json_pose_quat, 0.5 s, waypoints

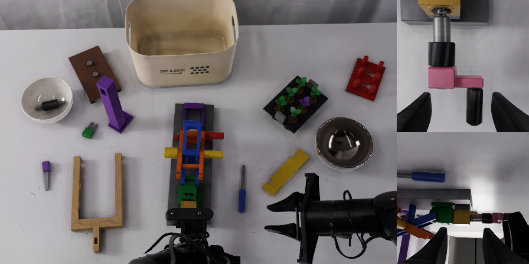R 249 -156 102, 19 76 -62, -98 21 -4, 32. L 187 -4 59, 24 -4 -97, -6 -100 2, 55. Camera -3 -4 968, 45 -1 -89, -3 -100 0
{"right": {"position": [0.249, -0.156, 0.102], "rotation": [0.348, -0.573, 0.695, 0.259], "gripper": 0.032}, "left": {"position": [0.187, -0.004, 0.059], "rotation": [0.015, 0.992, -0.029, 0.120], "gripper": 0.055}}

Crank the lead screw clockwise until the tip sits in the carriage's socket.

{"right": {"rotation": [0.347, -0.573, 0.695, 0.259], "gripper": 0.033}, "left": {"position": [0.181, -0.014, 0.056], "rotation": [0.004, 0.983, -0.034, 0.179], "gripper": 0.054}}
